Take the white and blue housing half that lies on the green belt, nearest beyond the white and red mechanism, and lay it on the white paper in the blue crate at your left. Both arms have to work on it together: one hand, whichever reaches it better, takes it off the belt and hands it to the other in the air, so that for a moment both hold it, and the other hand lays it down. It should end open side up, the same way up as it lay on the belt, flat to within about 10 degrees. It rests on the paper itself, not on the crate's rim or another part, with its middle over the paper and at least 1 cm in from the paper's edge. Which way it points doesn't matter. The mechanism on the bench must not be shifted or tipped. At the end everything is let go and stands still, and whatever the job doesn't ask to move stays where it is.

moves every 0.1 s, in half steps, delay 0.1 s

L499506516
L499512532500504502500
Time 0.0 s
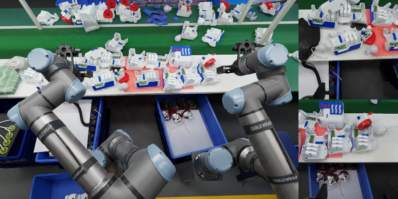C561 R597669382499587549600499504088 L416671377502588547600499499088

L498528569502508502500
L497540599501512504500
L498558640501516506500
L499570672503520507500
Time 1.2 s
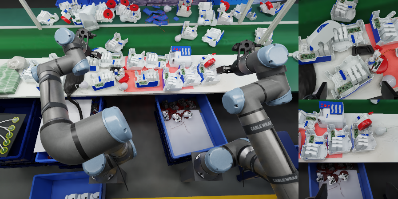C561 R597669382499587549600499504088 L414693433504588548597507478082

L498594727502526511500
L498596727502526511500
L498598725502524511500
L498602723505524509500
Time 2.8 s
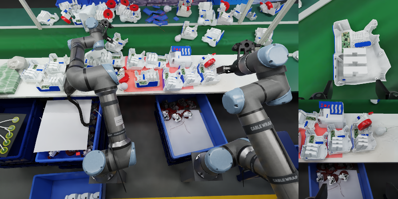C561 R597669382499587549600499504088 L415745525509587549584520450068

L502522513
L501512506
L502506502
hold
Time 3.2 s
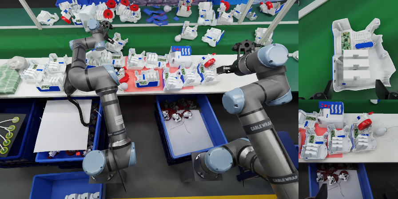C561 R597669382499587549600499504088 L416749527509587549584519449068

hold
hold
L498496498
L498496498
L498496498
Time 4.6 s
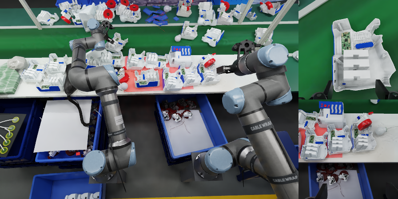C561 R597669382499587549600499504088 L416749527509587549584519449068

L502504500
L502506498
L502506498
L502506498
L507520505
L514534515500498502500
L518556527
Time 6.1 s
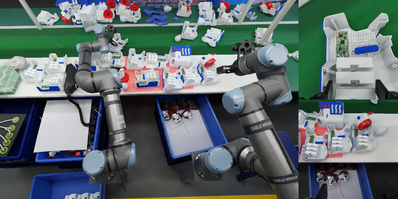C561 R597669382499587549600499504088 L419765535508587549584520450068

L502518513
L501508506500500502460
L499504504500500502460
L500500502500500500460
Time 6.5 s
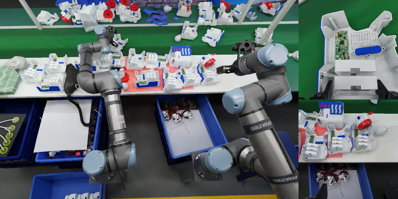C561 R597669382499587549600499504088 L420768537508587549584520450068

hold
L500498502500500500460
L500498502500500500460
L500482500500500500460
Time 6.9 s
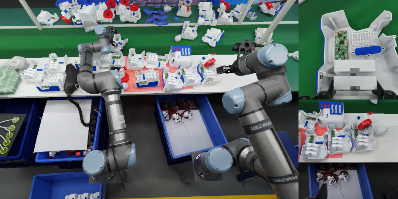C561 R597669382499587549600499504088 L420768537508587549584520450059

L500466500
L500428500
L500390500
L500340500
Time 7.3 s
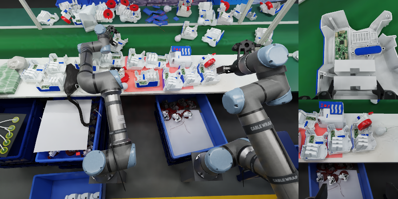C561 R597669382499587549600499504088 L420766537508587548584520450059

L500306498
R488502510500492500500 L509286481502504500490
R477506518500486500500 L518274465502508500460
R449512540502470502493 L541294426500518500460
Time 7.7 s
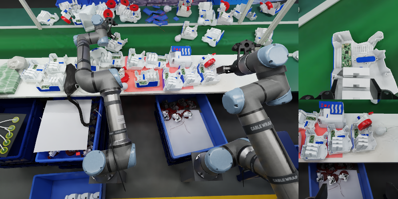C561 R597669382499587549600499505088 L420745536508587548584520450050

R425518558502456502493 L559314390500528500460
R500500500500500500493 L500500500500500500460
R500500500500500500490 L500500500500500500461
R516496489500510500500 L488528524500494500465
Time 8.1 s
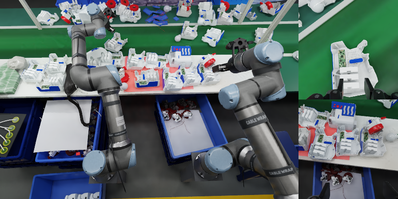C561 R592670386493587548599500514080 L424727530511587548581520444031

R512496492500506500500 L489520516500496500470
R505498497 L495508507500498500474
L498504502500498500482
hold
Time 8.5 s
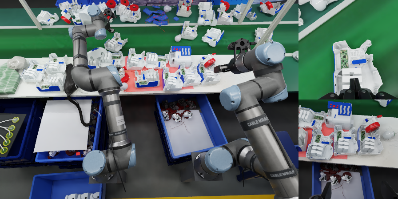C561 R593670385495587549599500512077 L423730532510587548582520446001

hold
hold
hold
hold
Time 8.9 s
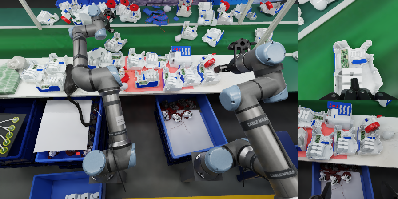C561 R593670385495587549599500512077 L422730532510587548582520446001

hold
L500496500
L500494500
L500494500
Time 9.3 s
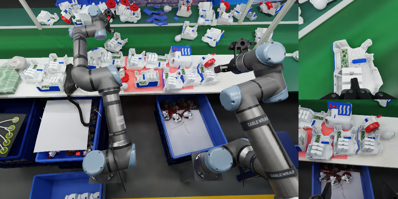C561 R593670385495587549599500512077 L422730532510587548582520446001

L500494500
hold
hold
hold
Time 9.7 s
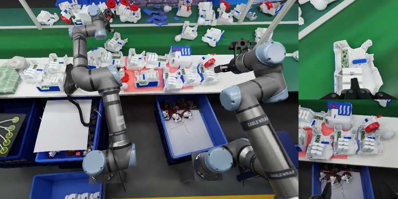C561 R593670385495587549599500512077 L422730532510587548582520446001

hold
L496512499500500500514
L490526496502500500512
L481556491502500498537
L472582483504500499537
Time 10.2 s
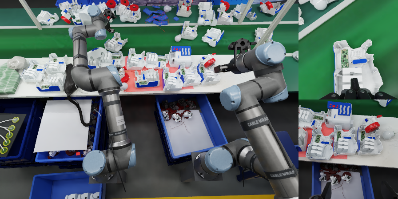C561 R593670385495587549599500512077 L422731532510587548582520446007

L465598480505500497540
L463606477505498497540
L467592478505498497540
L473578481502498498533
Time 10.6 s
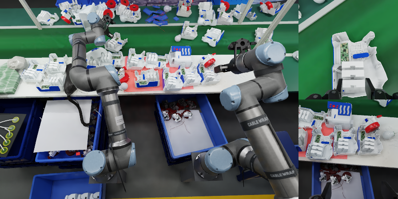C561 R593670385495587549599500512077 L418742529511586550582520447050

L482552487502500498521
L489534492502500500518
L493520495500500500506
L496510497
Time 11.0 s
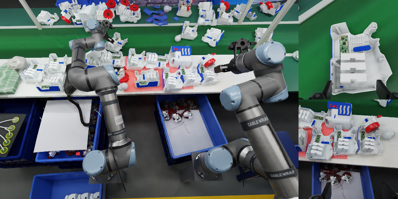C561 R593670385495587549599500512077 L416748528511585551583520447071

L498506498
L498504498
L498504498
L498504500
hold
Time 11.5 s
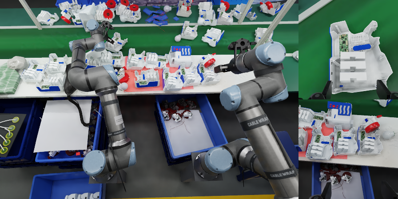C561 R593670385495587549599500512077 L416749528511586551583520447071

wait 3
L503516509
L505532517
L509558530
L513578541
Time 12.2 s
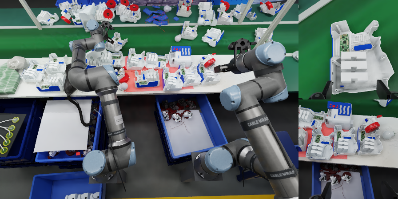C561 R593670385495587549599500512077 L415751529511585551583520448071

L515582543
L513580543
L512570537
L511562532
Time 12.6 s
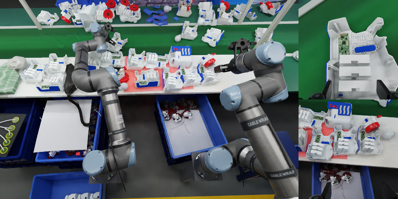C561 R593670385495587549599500512077 L417759534511585551583520448071

L509552528
L508546524
L507534517
L504524511
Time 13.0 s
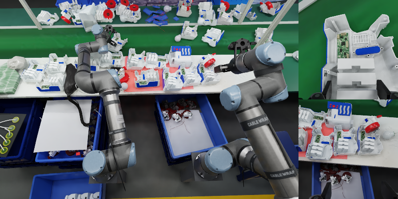C561 R593670385495587549599500512077 L417765537511585551583520448071

L505516507500500500460
L504510503500500500460
L504508503500500500460
L502504500
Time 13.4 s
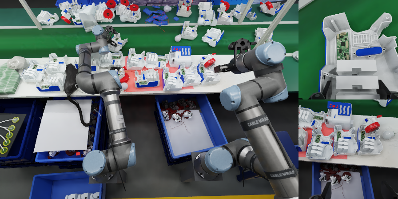C561 R593670385495587549599500512077 L418767538511585551583521448059

L502502500500500500460
L502502498500500500460
L502502498500500500460
hold
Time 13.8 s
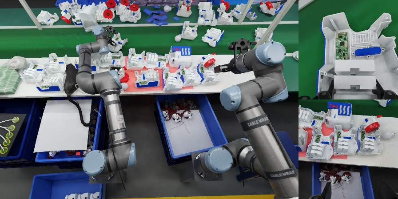C561 R593670385495587549599500512077 L418767539511585551583521448059

hold
hold
hold
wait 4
R500500498500500500460 L501486496
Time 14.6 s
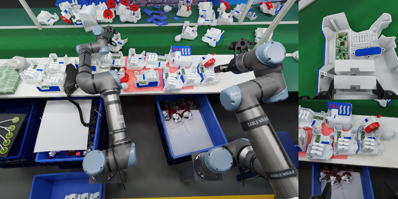C561 R593670385495587549599500512077 L418767539511585551583521448059

R500500498500500500460 L501468496
R500500498500500500460 L501430496
L500392498
R500500500500500500472 L498338500
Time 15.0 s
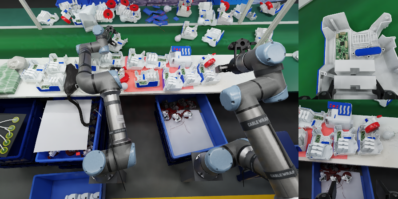C561 R593670385494587549599500512049 L418765538511586550583520447059

R500500500500500500486 L498298500
R488504510500494500500 L509278481502504500490
R477506518500488500500 L518266465502508500490
R451512538502472500500 L541284424502518500490
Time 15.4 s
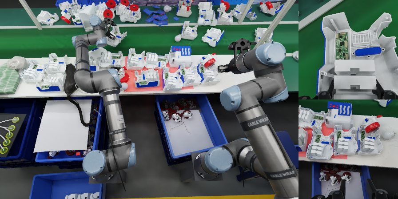C561 R593670385494587549599500513035 L419743537511586550582520447059

R430518555502460502500 L562306389502528500490
R402524576504442503500 L583358350500538500490
R381530593503430505500 L597402322500544500490
R364532607503420505500 L607438301502548500490
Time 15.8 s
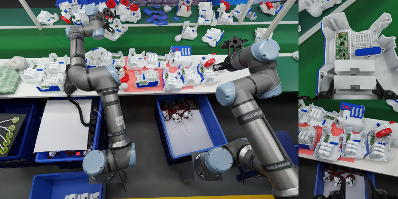C561 R585672391486587547596500527035 L425724527516586549577520439059

R352532615505414505500 L613466290502552500490
R348534620505410505500 L618480285502552500490
R345536622505408507500 L618488283502554500490
R345536624505408507500 L618492283500554500490
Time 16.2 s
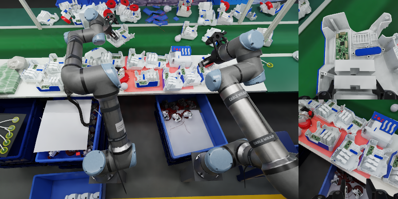C561 R568676404469586540581501559035 L438719503526586544563520425059

R345538624505408507500 L618494283500554500490
R341540623507408507500 L618496283500554500490
R339544623507408507500 L618496283500554498490
R331556621507406507500 L618498283500554498490
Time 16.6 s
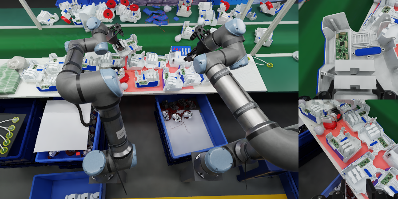C561 R547681420452584525549502587035 L454719474536586536542520411059

R326566618505408507500 L618498283500554498490
R323584610505414505500 L616498286500552500490
R323600599503420505500 L615498288502552500490
R341610574503438505500 L603498311502546500490
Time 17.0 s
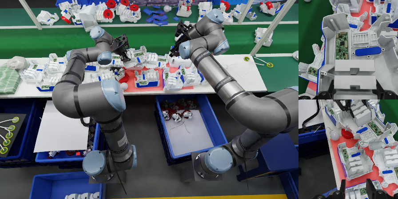C561 R526690434444583507514501599035 L468719449544586527521519404059

R359614553502454502500 L592498331502542500490
R393598532502472502500 L572498366500532498490
R420582519502484502500 L557498394500526498490
R450554510502492502500 L536496429500516500490
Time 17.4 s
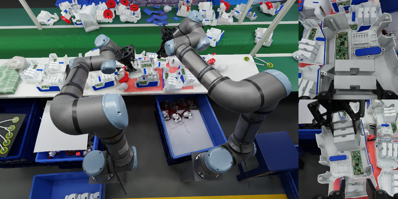C561 R511701439443582498496500600035 L478719432547586520507519402059

R471534505 L522496455500510500490
R486520502 L512496476
R492512501 L506496487
R496506501 L503496492
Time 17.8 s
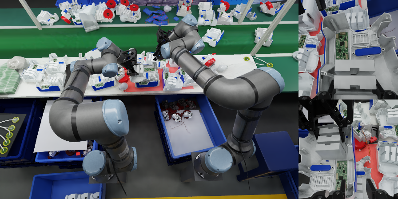C561 R507706440443582497494500600035 L481720425548586517501519402059

R498504502 L501496494
L501496496
L498496498
hold
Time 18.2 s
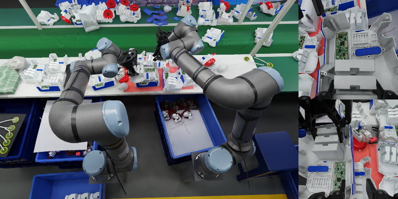C561 R506707440443582497494500600035 L482719424548586517501519402059

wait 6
R492508499
R482518497
R466536494498498502500
R453556492
